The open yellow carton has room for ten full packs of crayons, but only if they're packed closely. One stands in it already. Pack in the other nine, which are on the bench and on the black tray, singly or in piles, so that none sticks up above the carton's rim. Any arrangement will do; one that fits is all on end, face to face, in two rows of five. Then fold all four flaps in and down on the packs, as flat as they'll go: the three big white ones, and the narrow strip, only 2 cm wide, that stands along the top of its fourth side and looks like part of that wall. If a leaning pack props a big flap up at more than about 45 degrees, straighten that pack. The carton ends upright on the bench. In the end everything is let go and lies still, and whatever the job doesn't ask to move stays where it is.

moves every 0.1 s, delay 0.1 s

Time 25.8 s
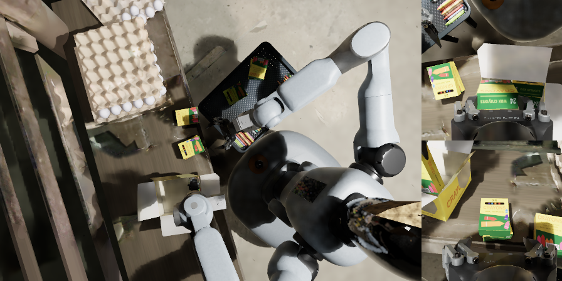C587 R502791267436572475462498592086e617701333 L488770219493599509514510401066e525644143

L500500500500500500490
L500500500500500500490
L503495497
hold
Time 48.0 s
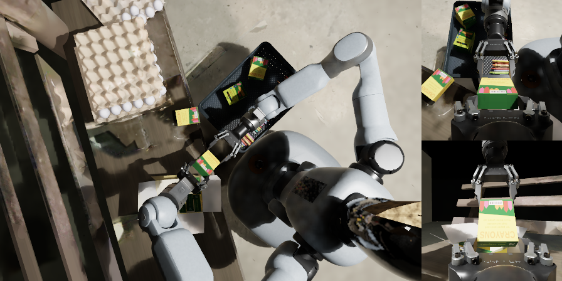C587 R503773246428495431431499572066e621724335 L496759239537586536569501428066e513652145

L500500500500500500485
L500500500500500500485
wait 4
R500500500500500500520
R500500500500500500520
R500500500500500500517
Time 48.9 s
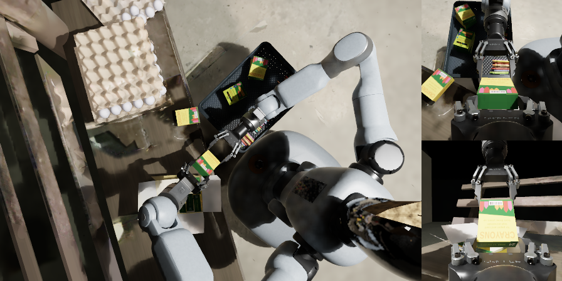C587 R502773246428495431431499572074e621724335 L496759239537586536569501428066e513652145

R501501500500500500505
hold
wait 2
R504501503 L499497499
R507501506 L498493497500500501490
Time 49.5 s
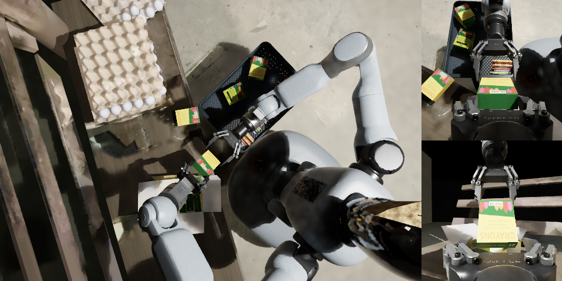C587 R503773246428495431431499572085e622724335 L496759239537586536569501428066e513652144

R509504518502502496500 L493494488499503507490
R510506527504504492500 L488496479498506512490
R502510540508509485500 L485503470497510520490
R495514546511512480500 L481509463497514527490
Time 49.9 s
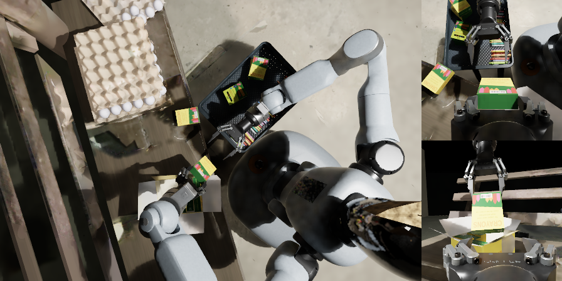C587 R506776255425505434434503575085e629720335 L492758232527591532563508423066e518650141

R490514549513515478500 L484509464497518529490
R488516550514516477500 L485506467498519529490
R488518548513516478500 L488501476499520527490
R487520548513516479500 L493498482500520524490
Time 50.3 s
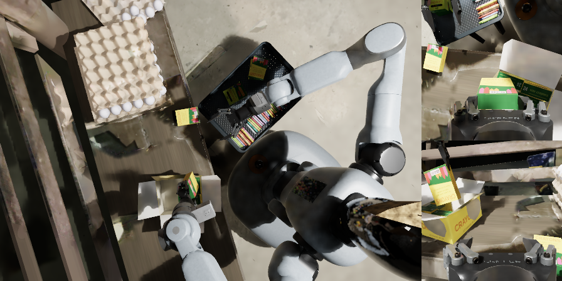C587 R503786276420542456455508589085e635708335 L482761218493597525534526409066e531646132

R488523543513515480500 L498498491500515517490
R487522541512515481500 L502498496500509510490
R490515530509511487500 L501499499501504505490
R492509520507507492500
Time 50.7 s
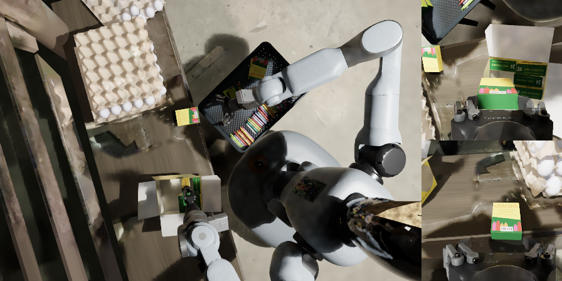C587 R500795292430569482477502597085e627701334 L481760215477593527509530405066e538646125

R496505511503503496500
R497500503
R499499502
hold
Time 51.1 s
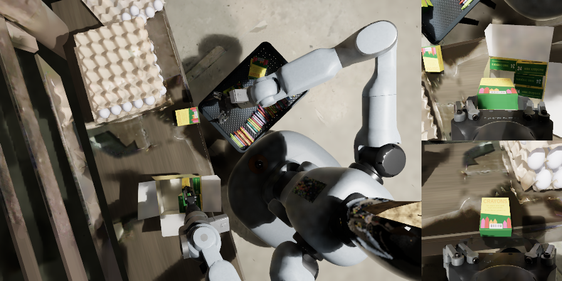C587 R498797296433573487481500598085e623699334 L481760214476593528509531405066e539647124

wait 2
L500505500
L501511500
L503516499
L503518499
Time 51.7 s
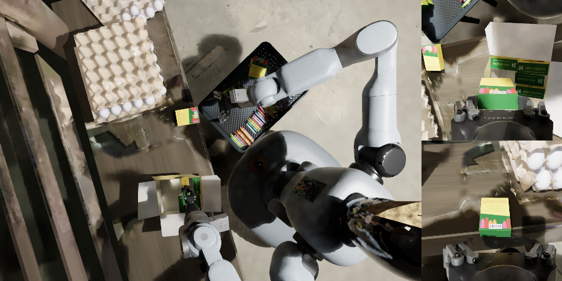C587 R498797296433573488481499598085e623699333 L481762215476593529509532406066e538647124

L502518499
L502519499
L505511497498500499490
L508504495497500498490
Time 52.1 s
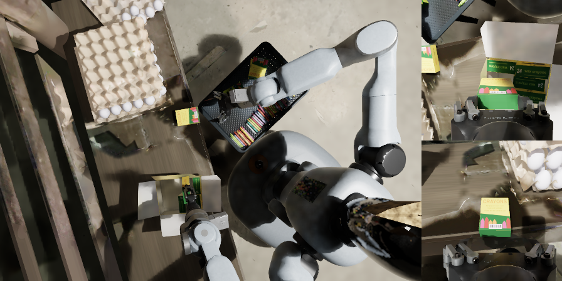C587 R498797296433573488481499598085e623699333 L481768215476593528509531405066e534648126

L507499495
L507498495497501500490
L505500497496501500490
L503502499496500499490
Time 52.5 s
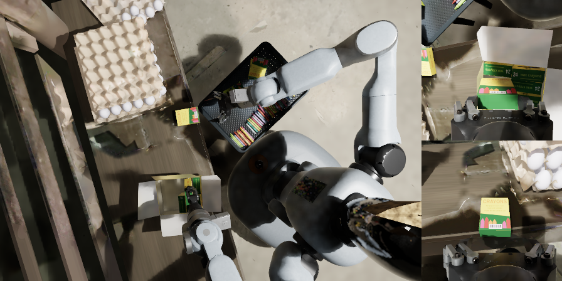C587 R498797296433573488481499598085e623699333 L483768213476594526509529405066e535647127

L501503502493500498490
L500504505489500498490
L499505506487501498490
L499505507487501497490
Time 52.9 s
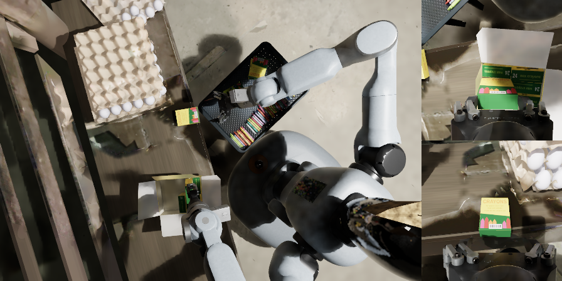C587 R498797296433573488481499598085e623699333 L483768215478596516510518402066e532644136

L499508505491501497490
L498511503494501497490
L499512501496500496490
L499512501496500495490
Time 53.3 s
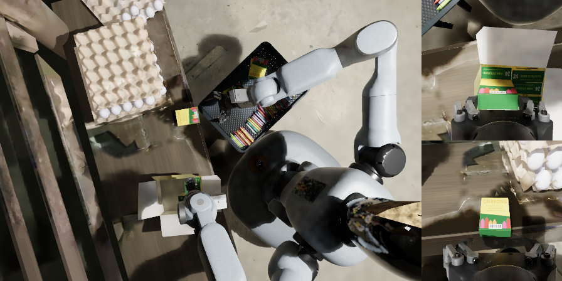C587 R498797296433573488481499598085e623699333 L483771217482598506509507401066e527642148

L499512501496500495490
L499512501496500496490
L499514500497501497490
L500517500498501497490
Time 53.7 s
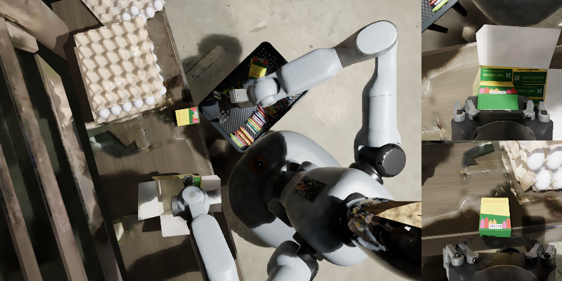C587 R498797296433573488481499598085e623699333 L482776218488599502510503401066e522643154

L501518500
L501518499499500498490
L501518499499500498490
L500518500499500497490
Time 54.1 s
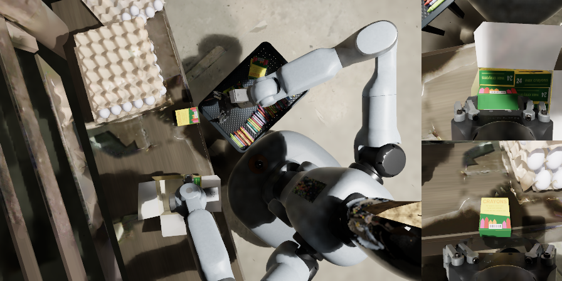C587 R498797296433573488481499598085e623699333 L482782218490600500509501400066e518645157

L500511499
L501504499
hold
hold
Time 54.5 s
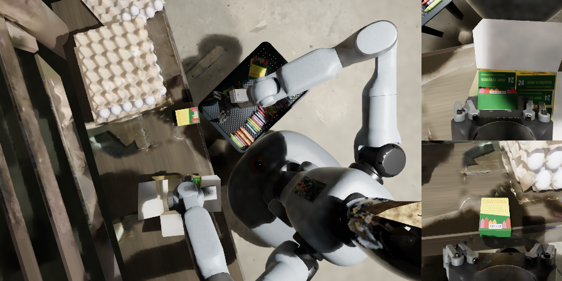C587 R498797296433573488481499598085e622699333 L482786218492600500509501400066e515647159

R494505498 L501501499499500500514
R488509497 L501501499499500500511
R482516494500501499500 L501501499500500500509
R479520494
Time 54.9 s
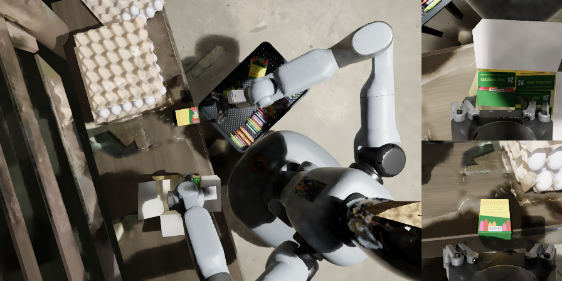C587 R495799296433573488482499598085e619700333 L482786218492600500509500400075e515647159

R481519493 L500489500
R485518496 L499478501
R490513498 L498467502
R493509498 L497462502
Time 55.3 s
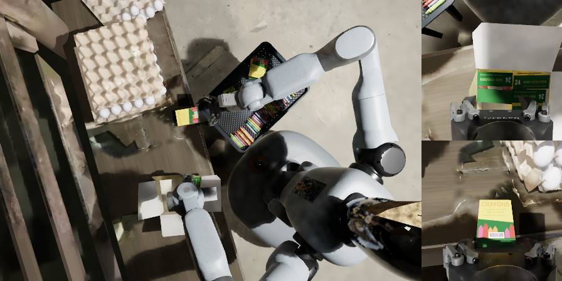C587 R488806294433574488482499598085e610703332 L482781218493600499510500400076e517646157

R497504498 L497474503
R499502498 L497490503
hold
hold
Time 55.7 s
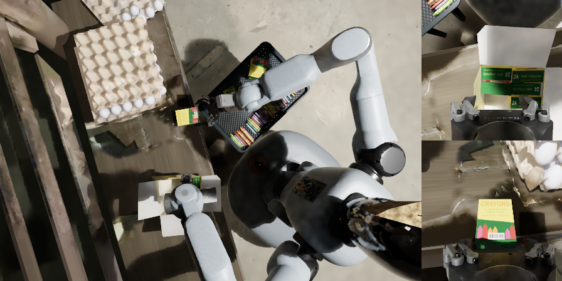C587 R487807294433574489482499598085e608704332 L481773218492600500510501400076e522643154

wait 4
R500500499499500500464 L500500500500500500510
R500500500499500500464 L500500500500500500510
R500500500500500500474 L500500500500500500508
R499499501500500500484
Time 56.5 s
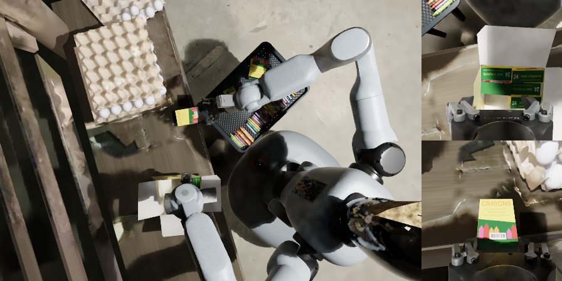C587 R487807294433573488482500598067e608705332 L481773218492600500510501400084e522643154

R500499501500500500484
R500500500500500500484
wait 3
R501496500 L501494501500499499500
R501493500 L501488502500498498500
R503483498499499502490 L499478514501493494500
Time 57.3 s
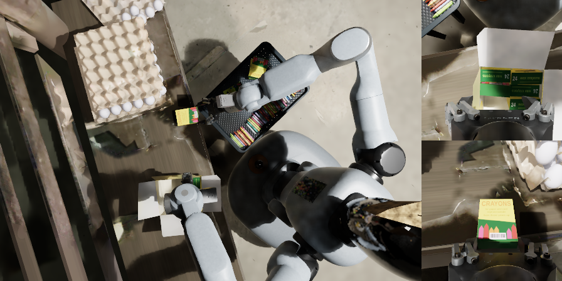C587 R488807294433574488482500598067e609704332 L482772218494600499510500401086e522643155

R504475495499499505490 L500471524501488490500
R508468486497497512490 L499469538503485487500
R512464477494494517490 L502471546504484484500
R519465469492492521490 L503472549505487484500
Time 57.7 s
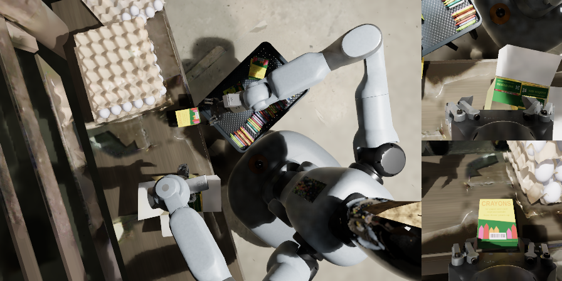C587 R489797290426565484479500598067e617704333 L485761229512599502528499404086e520644160

R521465465491492524490 L503472550506490485500
R525470460490492526490 L504473548507492487500
R526472460490492527490 L505475544507494489500
R526478461490493525490 L504482532505497492500
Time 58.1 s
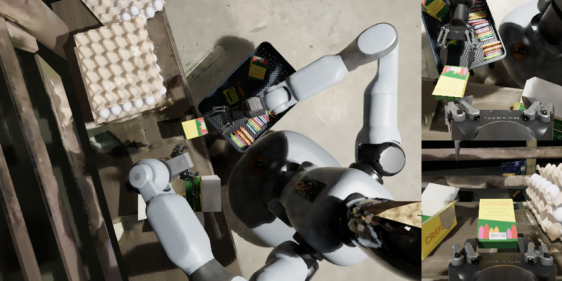C587 R495781277410530468467501594067e631711335 L489750248532594513540499409086e513648167

R524481464491493523490 L502488522503499495500
R517489474493495517490 L500494510501499497500
R511495483495497511490 L499498503
R504499492497499505490 Le504497504
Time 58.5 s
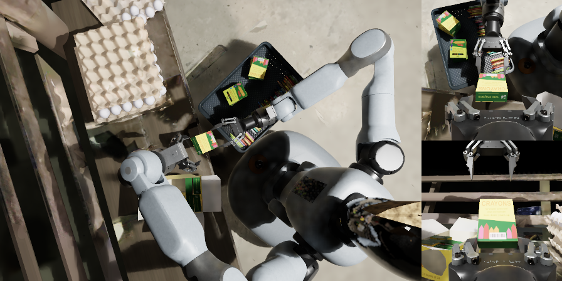C587 R503773264409499458458499591067e633721335 L490745255538591517542500409086e510651171

R501500497 Le504497504
L498500499
R499498501
R499498501
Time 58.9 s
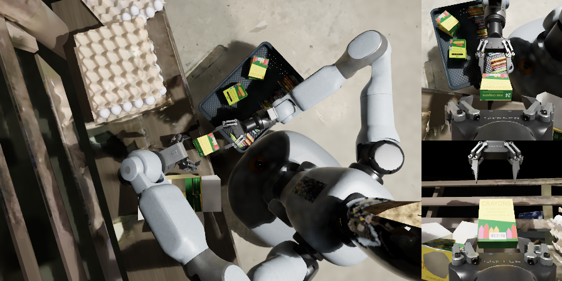C587 R504773263409496458458500591067e633723335 L490746255538591517542499409086e510650172

hold
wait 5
L502507502
L504514503500500501500
L508523503
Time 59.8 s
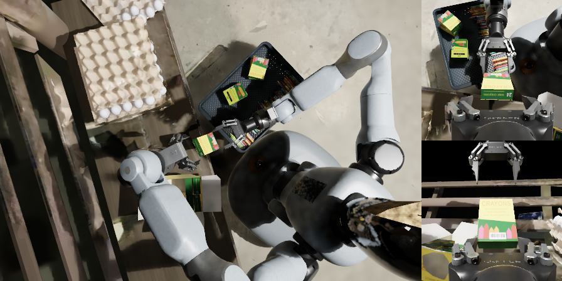C587 R504773263409495458458500591067e633723335 L489746256537591518543501410086e511650172

L511528503499501501500
L511526502
L511521501
L507515501
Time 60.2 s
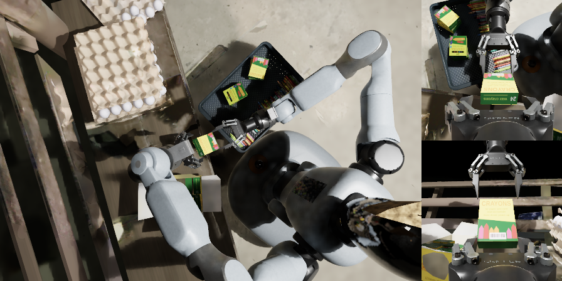C587 R504773263409495458458500591067e633723335 L492755258536592518542501409086e510650174

L506511500
L503506499
L502503499
L501502499
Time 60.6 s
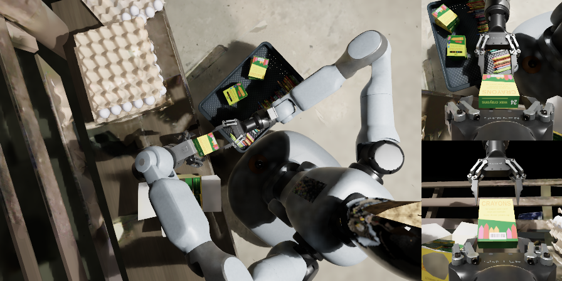C587 R504773263409495458458500591067e633723335 L494758259536592518542501409086e510651175

L501502499
L501502499
L501502499
L501502499
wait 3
